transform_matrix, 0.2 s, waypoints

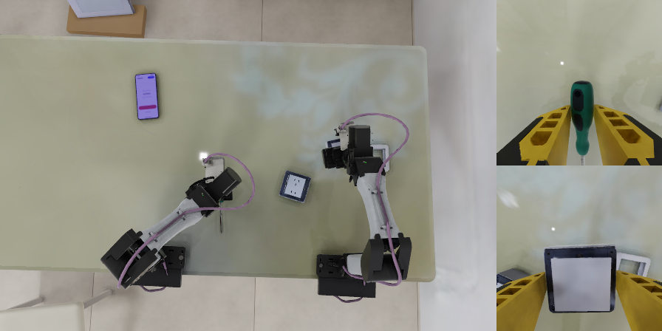R 357 -268 100, 33 7 -94, 25 -97 2, 86. L 242 112 58, 34 -8 -94, 8 -99 11, 29. Camera 133 14 1422, 12 1 -99, 5 -100 0
right matrix: 0.910 0.253 0.330 0.357 0.244 -0.967 0.069 -0.268 0.337 0.018 -0.941 0.100; gripper: 0.086
left matrix: 0.938 0.079 0.338 0.242 0.113 -0.990 -0.081 0.112 0.329 0.115 -0.937 0.058; gripper: 0.029

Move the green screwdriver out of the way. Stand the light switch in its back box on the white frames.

right matrix: 0.897 0.192 0.398 0.359 0.192 -0.981 0.042 -0.309 0.399 0.039 -0.916 0.110; gripper: 0.070
left matrix: 0.926 0.102 0.363 0.240 0.140 -0.987 -0.079 0.074 0.350 0.124 -0.928 0.057; gripper: 0.008
